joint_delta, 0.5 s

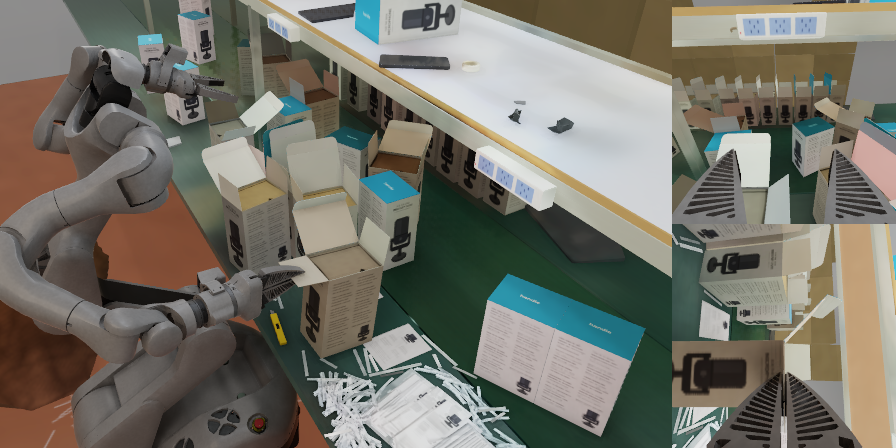R joints -127 6 60 -133 -49 57 -15, 236 -377 251, 97 22 -12, 13 1 99, 2. L joints 88 33 -106 -166 -157 69 54, 334 320 408, 93 -1 -37, -2 -100 -3, 119. Base. Camera -162 -1315 1078, 38 73 -56, 89 -47 0

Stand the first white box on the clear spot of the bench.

R467508502499491506485498 B500500500
